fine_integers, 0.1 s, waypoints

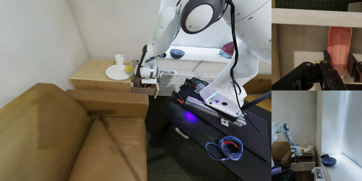R 480 99 53, 0 0 -100, 70 72 0, 29. Camera 95 635 674, 49 -50 -72, -67 -74 6
48015,9931,5336,-11821,-29079,41,2930

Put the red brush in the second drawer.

48324,9685,4275,-11861,-29120,-52,0
